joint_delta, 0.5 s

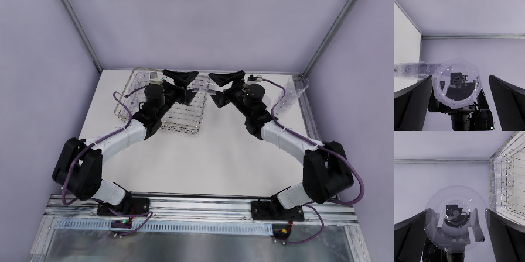R joints 27 86 54 30 -8 90, 401 -32 298, 82 58 -3, -3 -1 -100, 82. L joints -29 84 53 31 1 -90, 398 35 306, 86 -51 -1, 1 -1 100, 82. Camera -150 14 889, 50 1 -87, 3 -100 1

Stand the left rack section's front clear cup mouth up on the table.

R428453510406436414486 L551441469433537544499
